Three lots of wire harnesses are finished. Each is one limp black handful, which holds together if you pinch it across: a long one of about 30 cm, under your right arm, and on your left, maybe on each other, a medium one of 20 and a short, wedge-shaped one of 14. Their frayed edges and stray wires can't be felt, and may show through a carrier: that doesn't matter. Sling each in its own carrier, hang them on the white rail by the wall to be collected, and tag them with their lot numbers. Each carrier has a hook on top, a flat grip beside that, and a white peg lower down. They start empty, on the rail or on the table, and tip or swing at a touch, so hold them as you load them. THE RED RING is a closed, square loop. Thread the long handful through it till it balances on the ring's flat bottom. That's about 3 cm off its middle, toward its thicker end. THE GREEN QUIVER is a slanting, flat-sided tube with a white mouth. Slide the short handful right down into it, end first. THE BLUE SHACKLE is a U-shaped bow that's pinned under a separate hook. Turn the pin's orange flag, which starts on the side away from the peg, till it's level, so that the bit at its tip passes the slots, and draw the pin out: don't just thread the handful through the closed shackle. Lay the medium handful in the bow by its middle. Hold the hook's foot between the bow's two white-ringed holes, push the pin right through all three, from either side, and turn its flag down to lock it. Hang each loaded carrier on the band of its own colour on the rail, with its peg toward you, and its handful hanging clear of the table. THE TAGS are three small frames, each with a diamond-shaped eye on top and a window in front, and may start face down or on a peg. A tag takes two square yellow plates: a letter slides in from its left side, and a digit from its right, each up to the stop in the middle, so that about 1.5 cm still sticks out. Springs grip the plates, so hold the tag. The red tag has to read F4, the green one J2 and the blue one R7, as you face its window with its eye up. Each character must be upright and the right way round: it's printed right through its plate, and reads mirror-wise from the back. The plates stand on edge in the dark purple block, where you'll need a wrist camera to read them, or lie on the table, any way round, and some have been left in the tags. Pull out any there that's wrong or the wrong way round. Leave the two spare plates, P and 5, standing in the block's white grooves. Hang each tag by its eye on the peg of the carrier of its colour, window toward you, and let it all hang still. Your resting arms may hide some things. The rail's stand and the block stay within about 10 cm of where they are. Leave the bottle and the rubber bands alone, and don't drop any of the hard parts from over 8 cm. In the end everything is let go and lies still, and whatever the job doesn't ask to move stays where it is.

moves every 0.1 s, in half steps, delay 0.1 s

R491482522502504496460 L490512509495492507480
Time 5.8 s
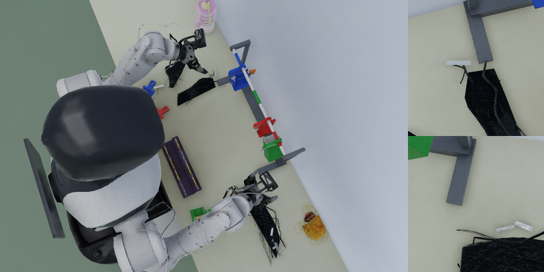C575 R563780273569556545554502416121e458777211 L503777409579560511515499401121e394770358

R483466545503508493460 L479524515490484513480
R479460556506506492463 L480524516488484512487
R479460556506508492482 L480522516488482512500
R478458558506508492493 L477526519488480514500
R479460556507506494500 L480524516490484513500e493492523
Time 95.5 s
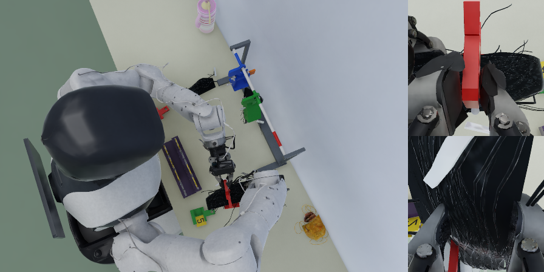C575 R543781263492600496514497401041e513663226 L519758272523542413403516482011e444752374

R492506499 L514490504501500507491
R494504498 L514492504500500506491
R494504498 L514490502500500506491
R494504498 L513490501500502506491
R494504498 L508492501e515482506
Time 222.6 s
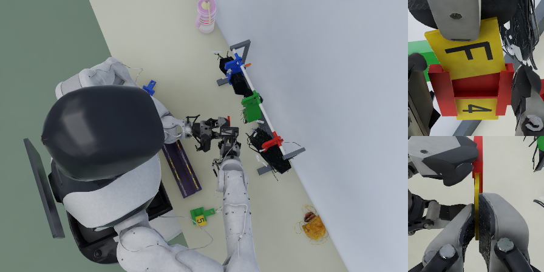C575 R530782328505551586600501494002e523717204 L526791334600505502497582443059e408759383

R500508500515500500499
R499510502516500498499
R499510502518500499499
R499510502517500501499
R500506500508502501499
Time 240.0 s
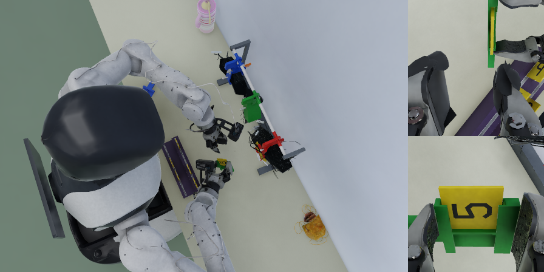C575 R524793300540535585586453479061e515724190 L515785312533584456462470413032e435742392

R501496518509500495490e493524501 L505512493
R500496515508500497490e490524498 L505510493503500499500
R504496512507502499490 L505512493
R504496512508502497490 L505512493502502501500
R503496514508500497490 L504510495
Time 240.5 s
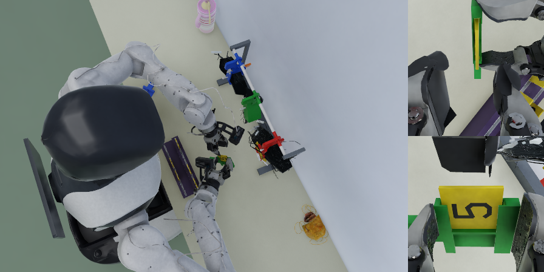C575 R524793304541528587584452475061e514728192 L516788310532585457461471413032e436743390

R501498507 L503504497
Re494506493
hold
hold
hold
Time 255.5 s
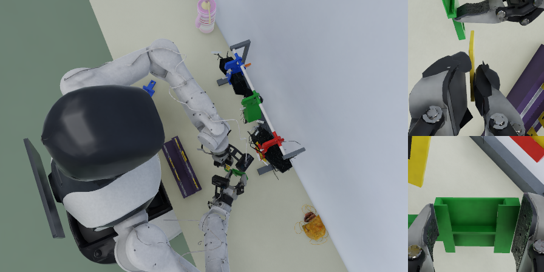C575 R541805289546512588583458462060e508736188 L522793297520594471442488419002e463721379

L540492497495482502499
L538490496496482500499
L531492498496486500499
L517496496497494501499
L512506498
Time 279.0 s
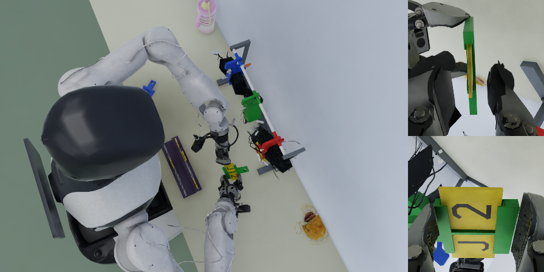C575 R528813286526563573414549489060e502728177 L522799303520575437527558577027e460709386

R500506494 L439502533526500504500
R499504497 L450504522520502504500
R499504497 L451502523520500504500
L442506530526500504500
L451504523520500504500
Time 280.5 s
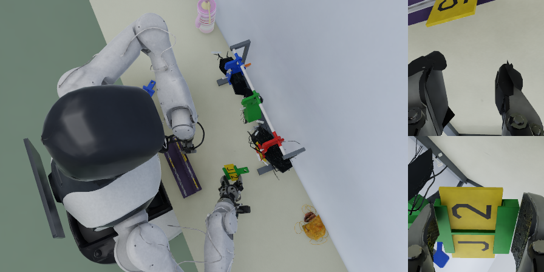C575 R529813285527563573414549489060e502728177 L485803319508598484483517597034e454704393

L502500501495404517500e481540509
L506500507497394518500
L504500510497382523500e490522504
L498502514497374527500
L500502520499370528500
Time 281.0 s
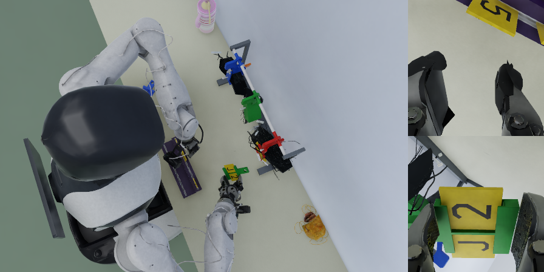C575 R529813285527563573414549489060e502728177 L484803316507598482418516555034e449715396

L499502519499376528500
L502502512498396521500
L504500506497402518500e475546503
L481502514506444511500e484530502
L463506517513486505500
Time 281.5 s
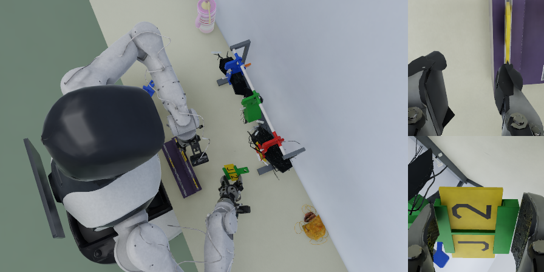C575 R529813285527563573414549489060e502728177 L483803317503599485408497461034e447721396

L461504516516502504500
L480500511510502502500
L488500508506500500500
L485502511508500501500e516474498
L483502510508502501500e521468496
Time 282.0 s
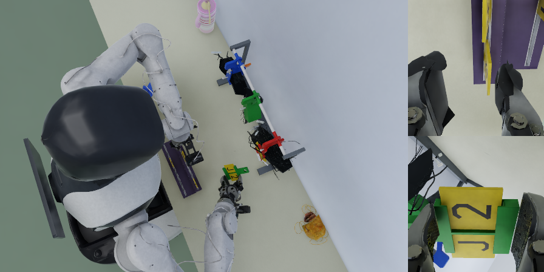C575 R529813285527563573414549489060e502728177 L475805320499600494410497457034e447722395

L488500512509502499500
L489500511506500500500
L490500509506500500500
L490500509506500500500e516476494
L491498507506502500500e520470493
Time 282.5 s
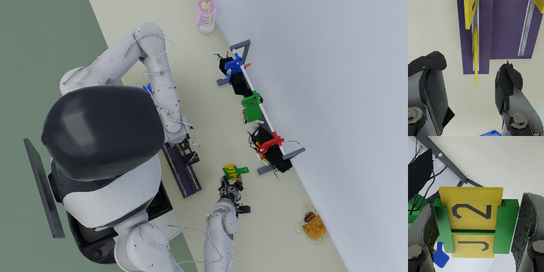C575 R529813285527563573414549489060e502728177 L471805321498600500410498457034e450718394

L499498508
L502498505
L502498505
L503498503
L503498503
L503498503
hold
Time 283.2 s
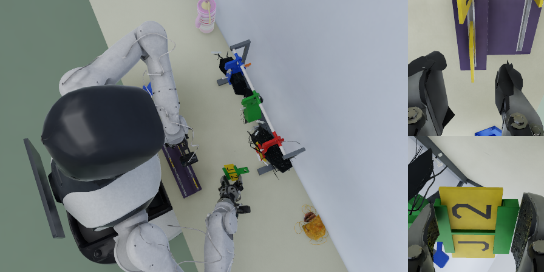C575 R529813285527563573414549489060e502728177 L470805322498600502409499458034e452715393

hold
hold
hold
L499516502500500500480
L498530504500500500480
L497532503500500500487
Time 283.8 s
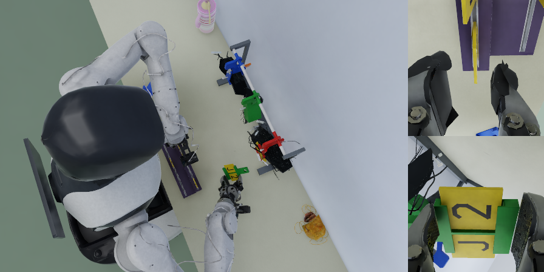C575 R529813285527563573414549489060e502728177 L471806323499600503409500458023e452715393

L496526500
L498524499e509498493
L498524499e510498491
L501512503
L502504501
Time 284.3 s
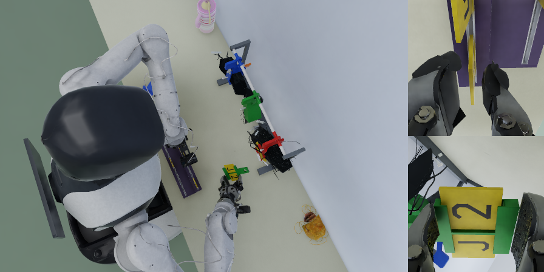C575 R529813285527563573414549489060e502728177 L470812323498600502409500459015e453716392

L501502498500498500486
L501502498500498500486
L500502500500500500495
hold
hold
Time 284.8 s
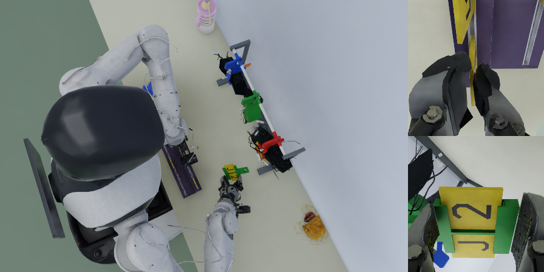C575 R529813285527563573414549489060e502728177 L470813323499600503409500458002e453716392

hold
L500490500
L500480500
L503470499
L503470499
L502480501
L500492500
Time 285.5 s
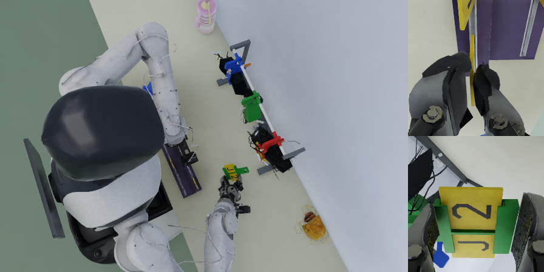C575 R529813285527563573414549489060e502728177 L470808323498600503409500458002e452714393

hold
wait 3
L514486523492500492499
L531476545485500485499
L523484538491498490499
L520500541488498486499
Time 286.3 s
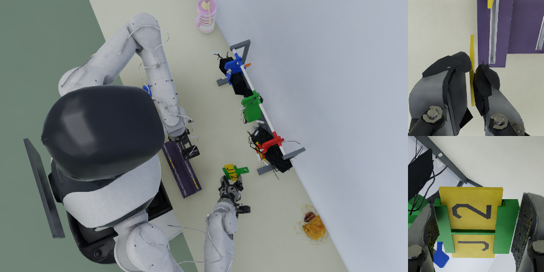C575 R529813285527563573414549489060e502728177 L474805328504600496409503458002e445711399

L526510552481502479499
L519512558486498486499
R500492520498504490490 L519512553486496486499
R500484541496508479490 L531512561481498479499
R489482547499504482490 L521512559485496485499e421504519
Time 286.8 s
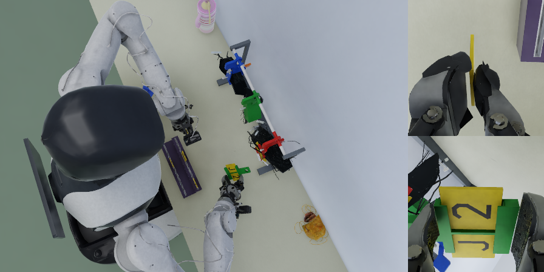C575 R530813287533563570416554491060e503730178 L481806339521596481410511458002e427708407

R487486547496506483490 L519514558485496485499
R493484547494510478490 L527512559480500481499
R486482548498504484490 L522514561486498486499
R487486547498504484490 L521516559486496486499
R495484548496508479490 L527516561480498481499
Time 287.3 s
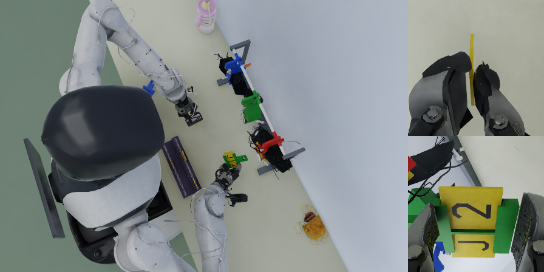C575 R530809298549558565427568494060e507737188 L488809352536587466412519456002e412708410

R490486546496506483490 L520516560485498485499
R491484548496508479490 L505512535478466510499
R496482557494510472490 L498506510465436533499
R486480570494510472490 L498504504460430538499
R483480571493512471490 L499502502460430538499
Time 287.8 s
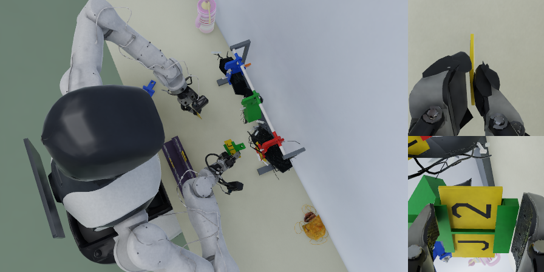C575 R530805310567548557444583496060e510746204 L491810360543580458431499428002e408710410

R476482572494510474490 L498502504463432537499e484518498
R472484573494508474490 L498502504464436535499e482518497
R478490552494506482490 L499502502476456522499
R475492550496506483490 L498504504478460521499
R474490556496510479490 L499502502471450527499
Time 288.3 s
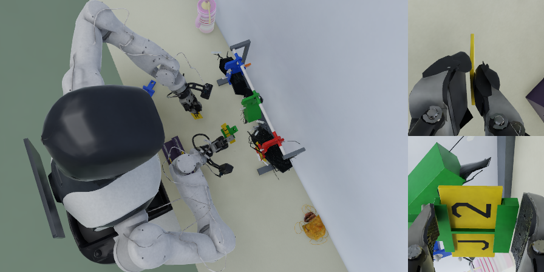C575 R526801326581534548464593495060e508755227 L492810359542579457483460410002e405712410

R467492558496506483490e448544563 L498502504475456524499
R473492558494506482490e437544558 L498502504471450527499
R482496560495512481490 L498504506466436534499
R486496544496506488490 L498504506480458522499
R514502530498502495490 L497502501476458522499
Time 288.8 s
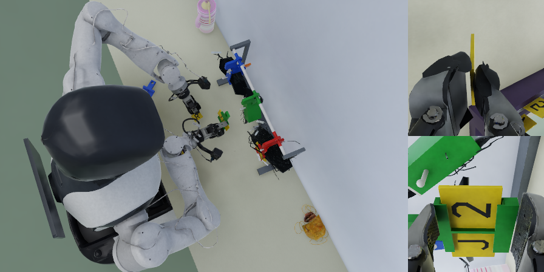C575 R521799340589521541480598493060e496763244 L492810360543578456537440429002e404714410

R541508526e472516506 L500500500462436534499
R534502518e467522497 L498504504460430538499
R512506498 L498504506462430538499e483520495
R499504497 L498504506460428540499e481520494
L497502501459428537499
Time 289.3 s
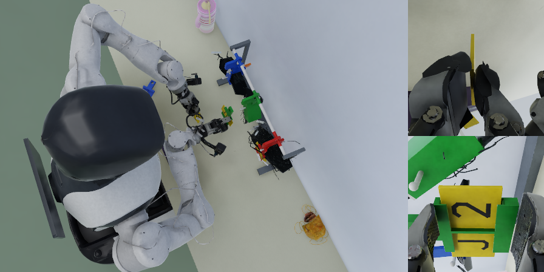C575 R526800345590519540482598492060e491766246 L493809360545577455582444488002e402716409

Re473518491 L506508522472462514499
Re468522489 L514510538483492493499
R500508496 L518512546489498489499
L510510528496498494499
R502496501 L507508520496500494499
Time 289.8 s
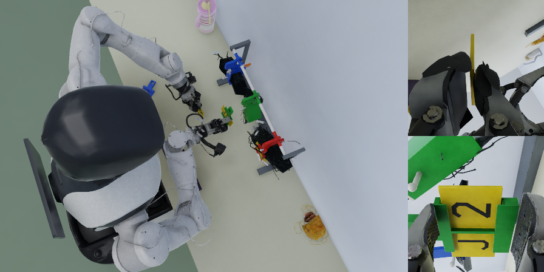C575 R525800345590520539482598493060e488768245 L496810366552569450585450519002e401718408

Re470518490 L508506518494500493499
Re465520490 L507510525495498496499
R500508496 L505508519495500496499
L506506518
L505506515497500497499
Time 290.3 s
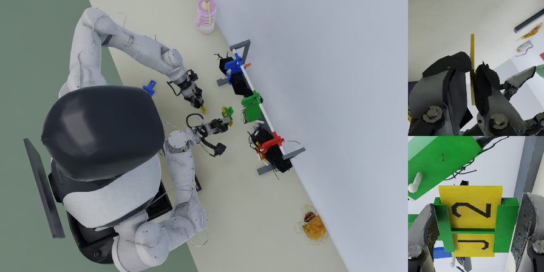C575 R526800344590520539482598492060e485770244 L499811370555564447582447521002e402720408

Re472514495 L505506513495500496499
Re468516493 L505508515497500497499
R499506497 L502506510
L498504504
hold
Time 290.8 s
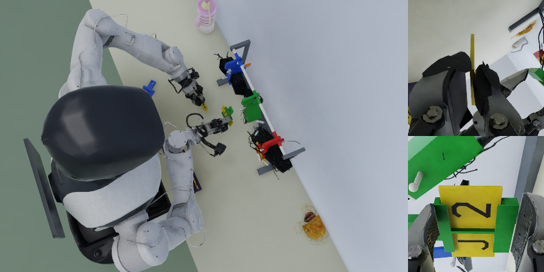C575 R526800345590520540482598493060e482772243 L500811373557561445581445523002e403721408

hold
hold
hold
hold
hold
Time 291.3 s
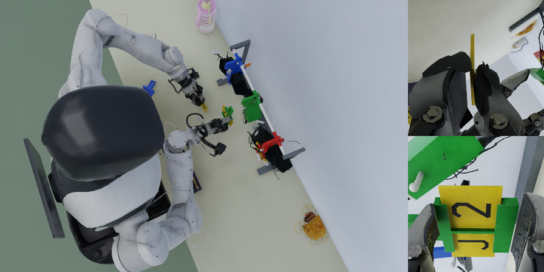C575 R526800345590519540482598493060e481772243 L500811373557561445581445523002e403721408

hold
R513504499
R529508497
R536508498
R535506499
R527502503
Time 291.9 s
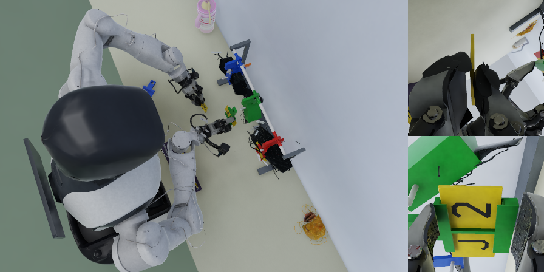C575 R530802345590520540482598492060e482771243 L500812373557561445581445523002e403721408

R523498503e496500505
R517498505e493502506
R513502505
R513502505
R515498506
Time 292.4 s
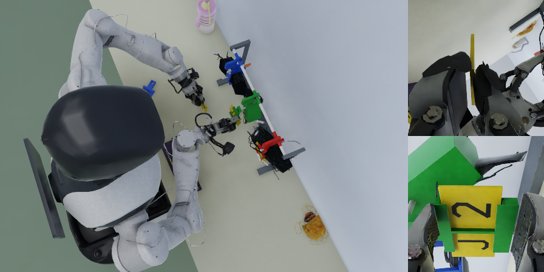C575 R535802346590520540482598492060e482771244 L500812373557561445581445523002e403721408

R517496505
R515496506
R515498506
R515498506
R516500504
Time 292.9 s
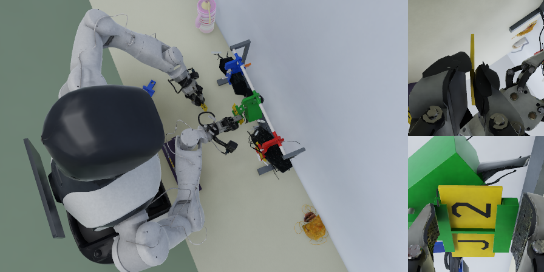C575 R538802347590520540482598492060e483770246 L500812373557561445581445523002e403721408

R514502504
R510500502
R504498502
hold
hold
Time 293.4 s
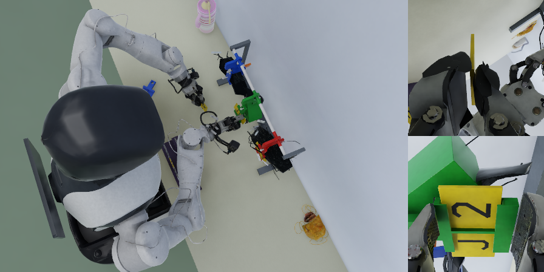C575 R540803348590520540482598492060e484770246 L500812373557561445581445523002e403721408

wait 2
R502500501498500499524
R502502501498500499524
R500502500500500500520
hold
R482502492
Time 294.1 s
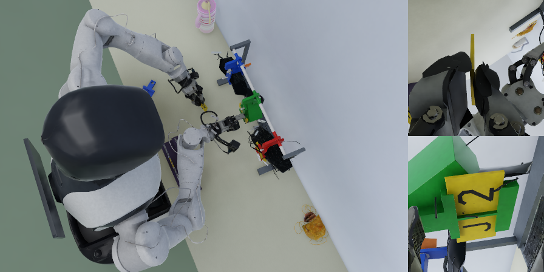C575 R540803348590519539482598492082e484770246 L500812373557561445581445523002e403721408

R465502485
R454504481
R454504481
R453506487500494506500
R454506492502490512500
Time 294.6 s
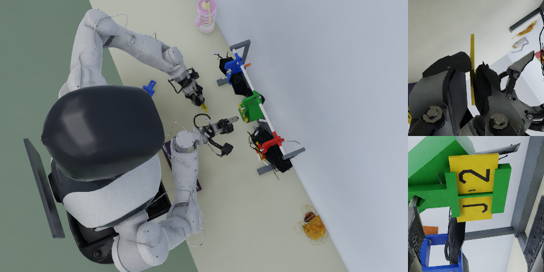C575 R532802345590520540482598492082e482772242 L500812373557561445581445523002e403721408

R457508499505486519500
R456510506507482525500
R460508507508480527460
R462508508508480527460
R464508509508480527461
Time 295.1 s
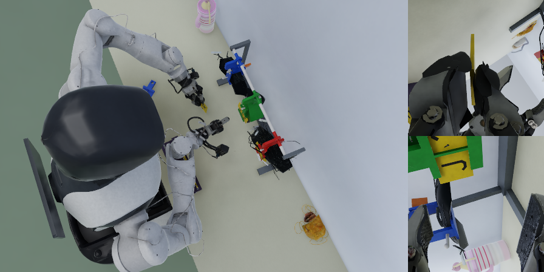C575 R521804346577534554464593493060e481773234 L500812373557561445581445523002e403721408

R462508508507480529480
R465508507507480529492
R464506509508480527500
R464508509508480527500
R462508508508480527500
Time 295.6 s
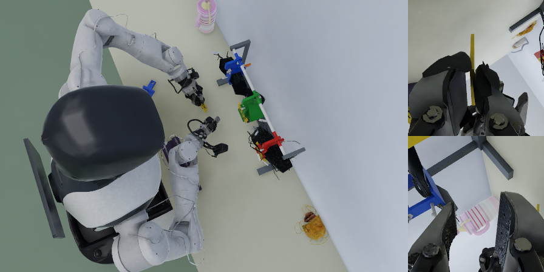C575 R510805349554547570442581491031e483773227 L500812373557561445581445523002e403721408

R465508507508480527500
R465508507507480529500
R465508507507480529500
R464506509508480527500
R468510510508480527500
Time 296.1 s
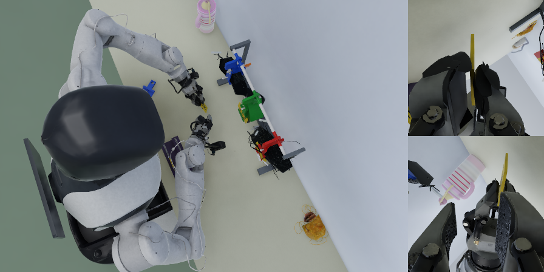C575 R499806352525551582425564483031e484772223 L500812373557561445581445523002e403721408

R472512510507482525500
R490508504504490512500
R499510508
R502512512499498502500
R500512515
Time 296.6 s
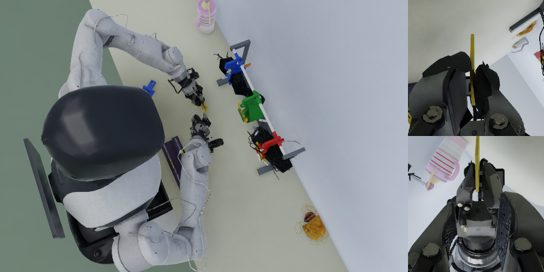C575 R494808354510550586419554478031e485772223 L500812373557561445581445523002e403721408

R501510513
R499510513
R497510512499498502500
R497510512
R499508508
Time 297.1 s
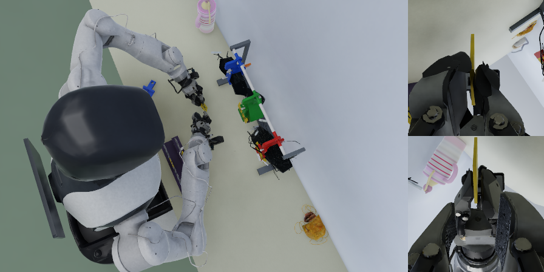C575 R495810357508550586418553477031e485772226 L500812373557561445581445523002e403721408

R498504504
hold
hold
hold
R502506510500500500484
R506510516500500500484
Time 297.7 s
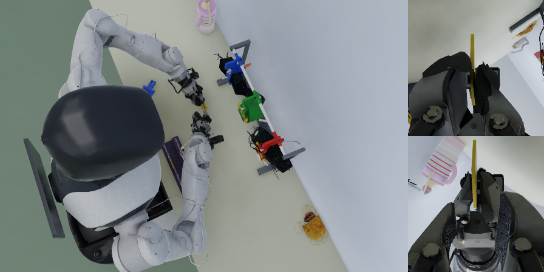C575 R495811358508550586418552477028e485772228 L500812373557561445581445523002e403721408

R507508514500500500490
R505508513
R504508512
R502508512
R502506512
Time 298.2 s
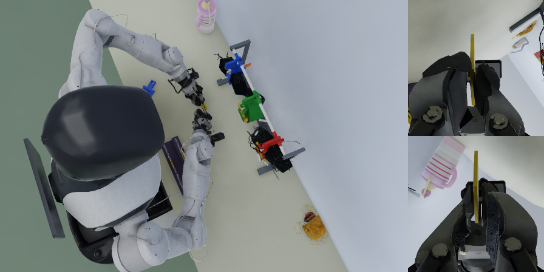C575 R496813362508550586418552477015e485772231 L500812373557561445581445523002e403721408

R501506513
R502506512
R502504505
hold
R500500500500500500486
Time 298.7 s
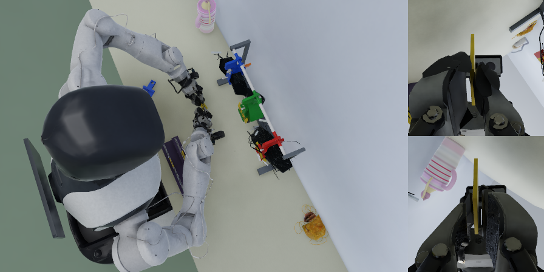C575 R496814364508551586418552477015e485772234 L500812373557561445581445523002e403721408

R500500500500500500486
R500500500500500500495
hold
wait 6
L500500500500500500515
L500500500500500500515
